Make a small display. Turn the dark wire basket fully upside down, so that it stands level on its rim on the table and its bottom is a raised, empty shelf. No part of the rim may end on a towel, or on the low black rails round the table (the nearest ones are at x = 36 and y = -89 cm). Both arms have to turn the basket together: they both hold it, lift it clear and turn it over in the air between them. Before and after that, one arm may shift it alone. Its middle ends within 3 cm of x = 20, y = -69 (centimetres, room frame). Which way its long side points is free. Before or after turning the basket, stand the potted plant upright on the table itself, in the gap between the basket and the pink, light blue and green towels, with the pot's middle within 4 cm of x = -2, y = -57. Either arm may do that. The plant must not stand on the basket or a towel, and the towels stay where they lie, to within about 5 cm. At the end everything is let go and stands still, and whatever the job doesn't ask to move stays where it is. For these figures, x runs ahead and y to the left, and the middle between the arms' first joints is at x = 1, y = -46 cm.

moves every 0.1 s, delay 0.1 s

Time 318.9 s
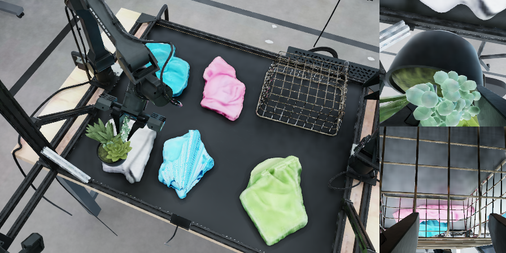C559 R642714413426566512483499401045 L460703365470577443595519476024

L557505517500477500490
L557508520500478500490
L558508520500478499490
L558505518500478500490
L559503517499478500490
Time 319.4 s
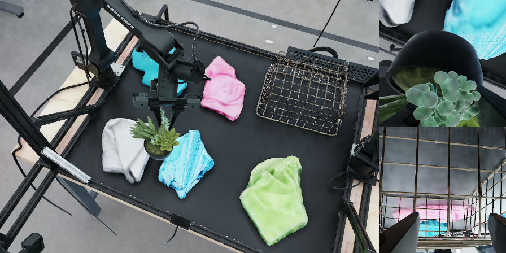C559 R642714413426566512483499401045 L489706375495577437597519515024

L559502518499478500490
L559502518499478500490
L558506519499479499490
L557510520499479499490
L556513520499480500490
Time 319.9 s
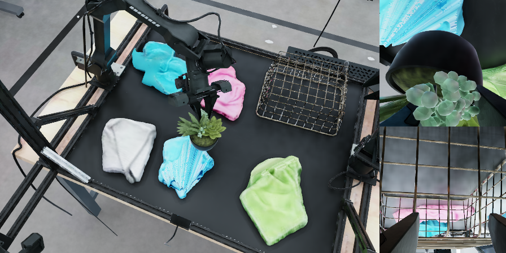C559 R642714413426566512483499401045 L518710384518577439585519549024

L556514520499480500490
L554517519500481500490
L552519519500482499490
L542520515499486499490
L532520511499489499490
